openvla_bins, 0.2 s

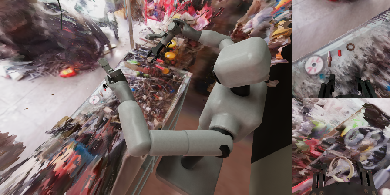R 29 -287 1167, -61 64 47, -37 -75 55, 63. L -225 -80 964, -39 1 92, 81 -47 35, 42. Camera 865, 0 -59 -80

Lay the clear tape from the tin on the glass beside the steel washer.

128 129 129 128 128 128 221 128 128 128 128 128 128 151
